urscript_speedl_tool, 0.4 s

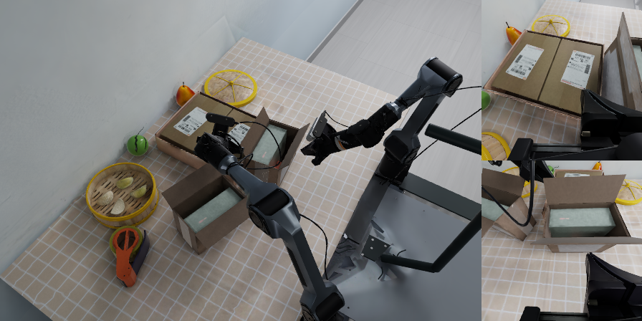R 206 990 813, -63 71 30, 43 0 90, 0. L -47 992 843, 17 73 66, 96 3 -29, 0. Camera 1140, 0 79 62, 100 0 0

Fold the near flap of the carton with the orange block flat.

speedl(in_tool([0.000, 0.000, 0.000, 0.00, 0.00, 0.00]), a=5) # right
rq_move(255) # right
speedl(in_tool([0.003, -0.002, 0.000, 0.00, 0.00, 0.00]), a=5) # left
rq_move(255) # left
